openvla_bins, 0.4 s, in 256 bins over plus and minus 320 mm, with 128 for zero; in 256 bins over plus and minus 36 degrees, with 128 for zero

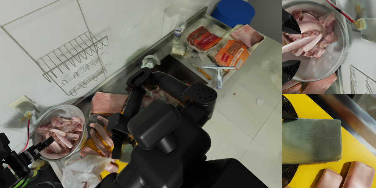R -90 342 961, 16 61 77, -99 6 16, 83. L -455 230 703, -5 -13 99, 86 -52 -3, 57. Camera 1033, 0 -46 -89

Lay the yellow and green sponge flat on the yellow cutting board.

128 128 128 128 127 128 248 128 128 128 128 128 128 139
